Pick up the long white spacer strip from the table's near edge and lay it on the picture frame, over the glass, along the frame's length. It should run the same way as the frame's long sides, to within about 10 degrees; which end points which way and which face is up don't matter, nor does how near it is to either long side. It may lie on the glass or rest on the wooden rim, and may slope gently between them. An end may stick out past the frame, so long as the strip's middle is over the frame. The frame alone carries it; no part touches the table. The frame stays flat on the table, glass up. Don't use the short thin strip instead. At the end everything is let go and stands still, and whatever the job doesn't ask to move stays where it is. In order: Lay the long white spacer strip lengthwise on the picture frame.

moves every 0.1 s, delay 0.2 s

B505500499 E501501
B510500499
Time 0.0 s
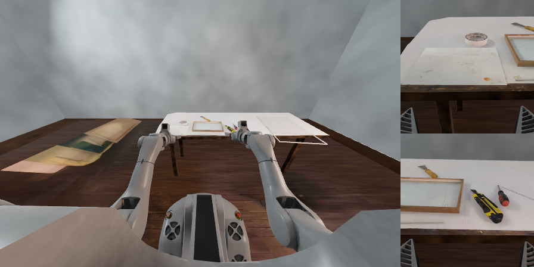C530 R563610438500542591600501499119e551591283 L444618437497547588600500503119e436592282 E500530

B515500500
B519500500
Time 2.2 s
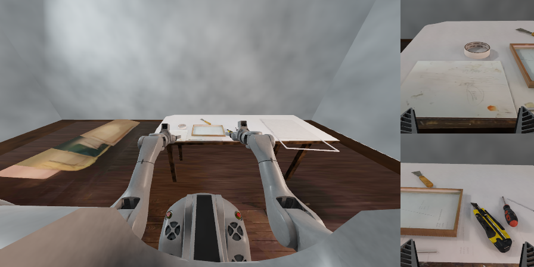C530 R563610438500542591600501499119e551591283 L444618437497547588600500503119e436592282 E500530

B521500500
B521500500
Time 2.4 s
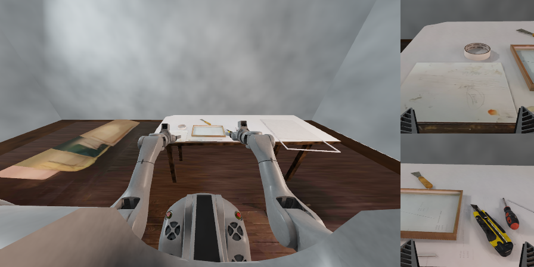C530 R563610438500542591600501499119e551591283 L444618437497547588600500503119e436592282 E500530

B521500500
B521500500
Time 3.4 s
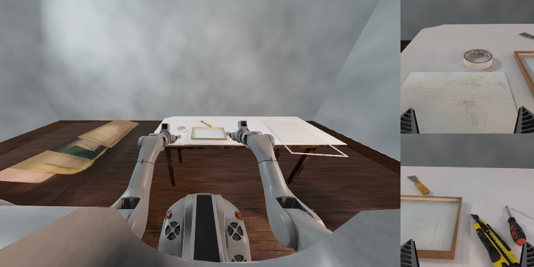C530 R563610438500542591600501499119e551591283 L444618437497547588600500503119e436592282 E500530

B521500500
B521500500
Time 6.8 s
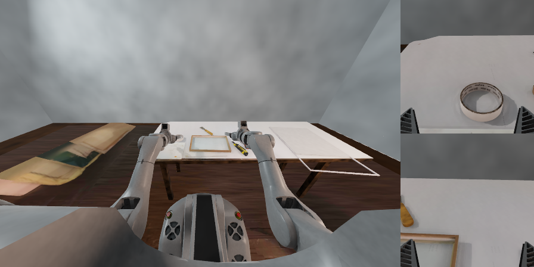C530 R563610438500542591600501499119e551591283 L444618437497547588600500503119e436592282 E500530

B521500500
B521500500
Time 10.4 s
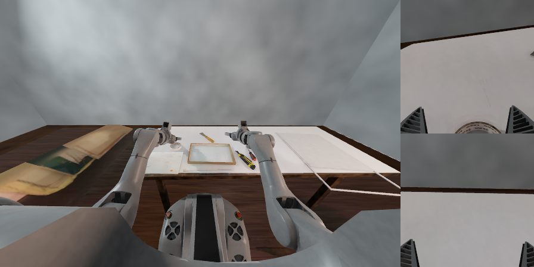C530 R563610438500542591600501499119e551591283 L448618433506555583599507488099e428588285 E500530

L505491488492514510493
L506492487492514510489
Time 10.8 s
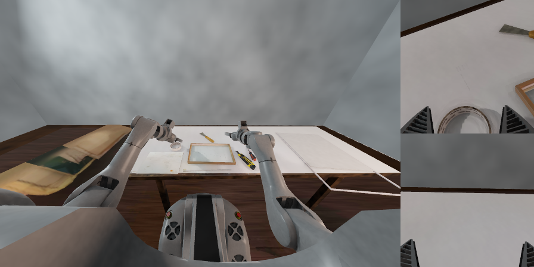C530 R563610438500542591600501499119e551591283 L455617426516568571591517462082e415575293 E500530

L503491489492513509493
L502490490492513509488
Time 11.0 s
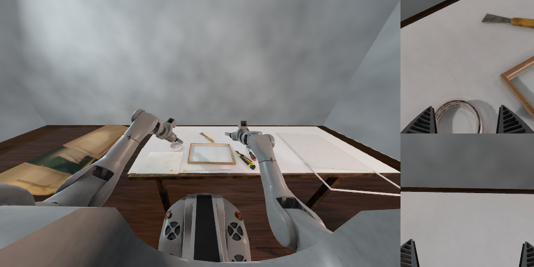C530 R563610438500542591600501499119e551591283 L458618422520574564585520452074e410567298 E500530

L502489491492513509492
L503487492493513509489
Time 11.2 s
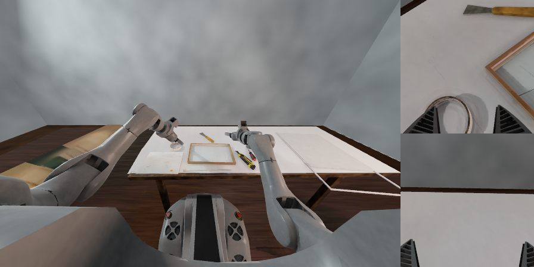C530 R563610438500542591600501499119e551591283 L459618419521578559580521444068e407560301 E500530

L506487493493513509493
L507487492493514508489
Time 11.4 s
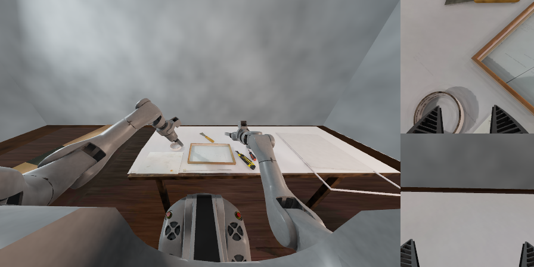C530 R563610438500542591600501499119e551591283 L461618415521585549570522432057e405549306 E500530

L508485494493514508493
L507486494494514508489
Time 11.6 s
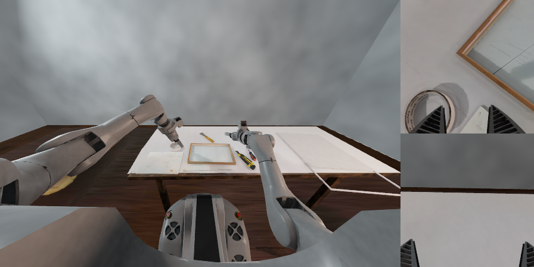C530 R563610438500542591600501499119e551591283 L463619412520588543564521426052e406542309 E500530

L510486495494514508492
L511490493493514508489e523460517
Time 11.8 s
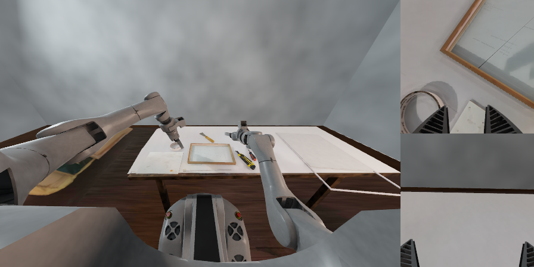C530 R563610438500542591600501499119e551591283 L465619408519593532552519416042e409532314 E500530

L513490493493514508493e528460516
L514487494494515508489
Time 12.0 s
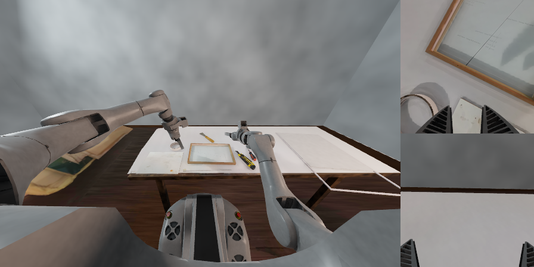C530 R563610438500542591600501499119e551591283 L466619406517595526544517412035e411527316 E500530

L515489494494514507492
L510492497496509505500
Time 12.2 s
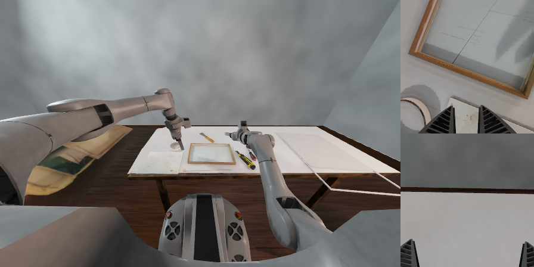C530 R563610438500542591600501499119e551591283 L468619402512598517532512406026e418519320 E500530

L508494498497507504500e522480505
L506497495496507504500e523479505
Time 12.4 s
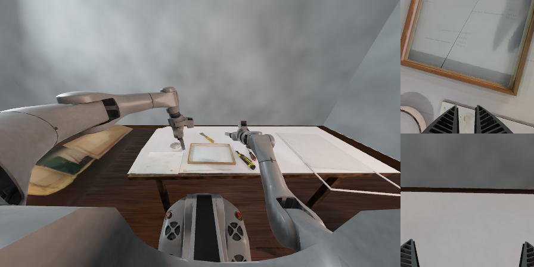C530 R563610438500542591600501499119e551591283 L471618400509599511523509403019e424515322 E500530

L508492500498507503500
L508494499498506503500
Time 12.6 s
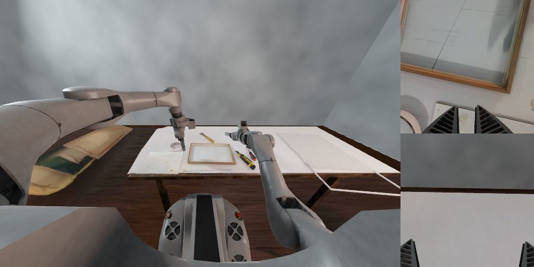C530 R563610438500542591600501499119e551591283 L471619399506600507518506402019e428512323 E500530

L505497497498505503500
L504498498498505503500e518486501
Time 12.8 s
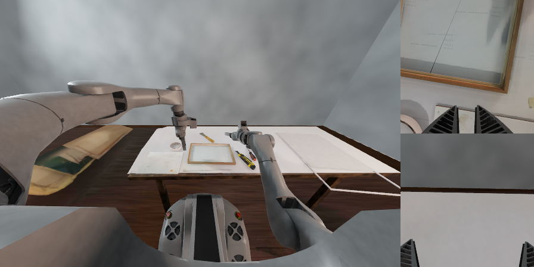C530 R563610438500542591600501499119e551591283 L473618398505600505513505401019e432510324 E500530

L504498497498505503500e520485501
L507493501499505502500
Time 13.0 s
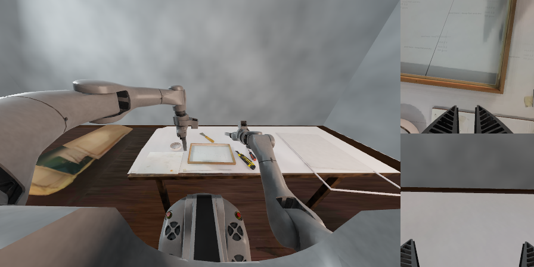C530 R563610438500542591600501499119e551591283 L473618397502600502510502401019e435509325 E500530

L505495501499503501500
L502498500
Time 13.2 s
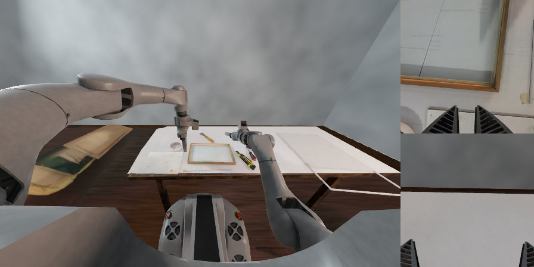C530 R563610438500542591600501499119e551591283 L474619396501600501507501400019e438507325 E500530

L500498501e505493499
L500498501e504493499
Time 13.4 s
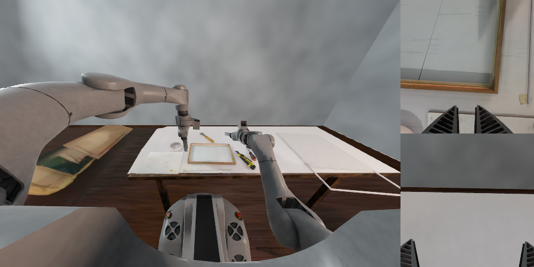C530 R563610438500542591600501499119e551591283 L475618396500600500505500400019e440506325 E500530

L501495504
L501498501
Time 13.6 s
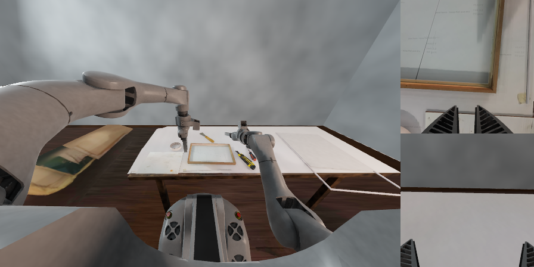C530 R563610438500542591600501499119e551591283 L475618396500600499505499400019e441505325 E500530

hold
hold
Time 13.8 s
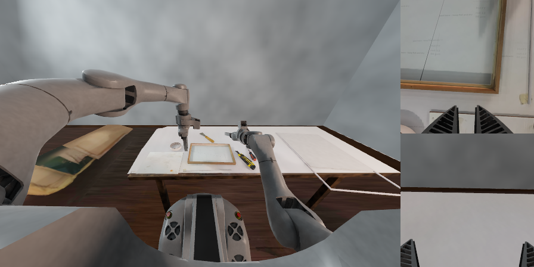C530 R563610438500542591600501499119e551591283 L475617396500600500505500400019e441505325 E500530

hold
hold
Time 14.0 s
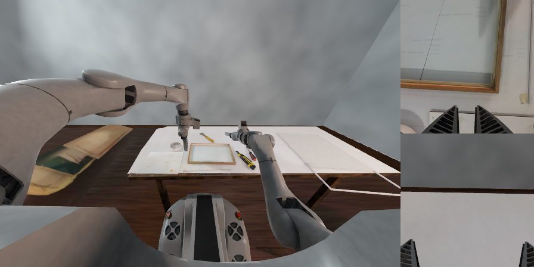C530 R563610438500542591600501499119e551591283 L475617396500600500505500400019e441505325 E500530

hold
hold
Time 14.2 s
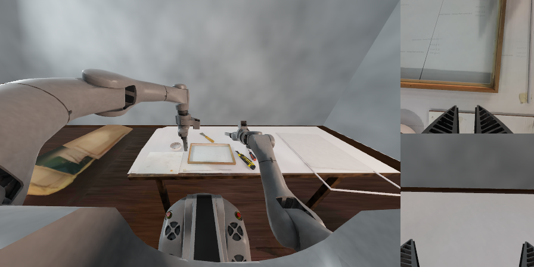C530 R563610438500542591600501499119e551591283 L475617396500600500505500400019e442505325 E500530

L501501493
L503503485
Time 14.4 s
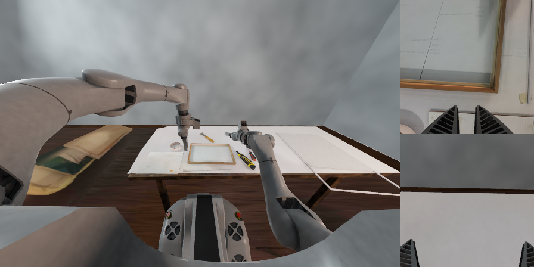C530 R563610438500542591600501499119e551591283 L475617396500600500505500400019e441504325 E500530

L503505475
L505505468e482487494
